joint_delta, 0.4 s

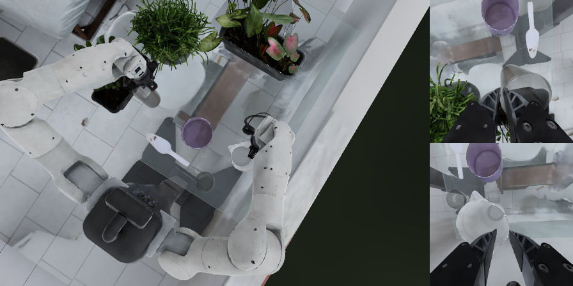R joints 50 -64 -64 -85 60 20 69, 445 -215 272, -7 1 -100, 100 0 -7, 23. L joints 119 48 -110 -100 -43 13 -68, 398 291 267, -1 1 -100, -98 17 1, 4. Camera 302 -111 1191, 6 4 -100, 58 -82 0

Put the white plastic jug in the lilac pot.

R479493498530494488502501 L500500500500500500500496
